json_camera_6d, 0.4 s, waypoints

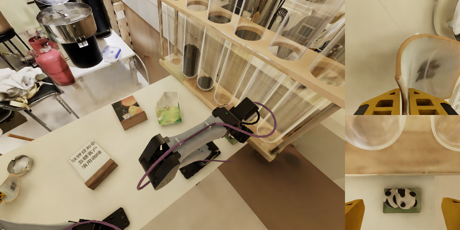R 284 57 701, 50 16 85, 61 63 -47, 75. L -629 300 583, 17 15 97, 30 -95 10, 4. Camera 705, 0 -56 -83
{"right": {"position": [0.284, 0.057, 0.701], "rotation": [0.617, -0.757, -0.216, 0.612, 0.634, -0.473], "gripper": 0.075}, "left": {"position": [-0.629, 0.300, 0.583], "rotation": [-0.939, -0.271, 0.210, 0.296, -0.950, 0.097], "gripper": 0.004}}

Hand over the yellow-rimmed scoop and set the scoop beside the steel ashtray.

{"right": {"position": [0.276, 0.064, 0.713], "rotation": [0.637, -0.749, -0.183, 0.626, 0.641, -0.445], "gripper": 0.076}, "left": {"position": [-0.629, 0.300, 0.583], "rotation": [-0.939, -0.271, 0.210, 0.296, -0.950, 0.097], "gripper": 0.000}}
